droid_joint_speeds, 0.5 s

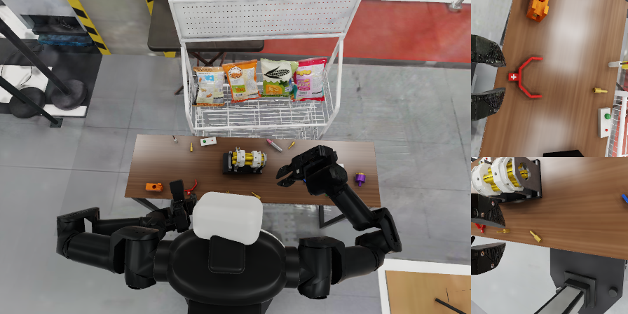R joints -20 -55 21 -130 -179 -49 -90, 331 -180 189, -15 51 -85, -99 -9 12, 23. L joints -26 70 -84 -145 90 -12 78, 270 209 75, 49 10 -87, 19 -98 0, 30. Camera 4 -26 1327, 35 2 -94, 5 -100 -1

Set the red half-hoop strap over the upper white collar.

[0.00, 0.00, 0.00, 0.00, 0.00, 0.00, 0.00, 0.78, 0.01, -0.04, 0.00, 0.11, 0.01, 0.00, -0.09, 0.70]
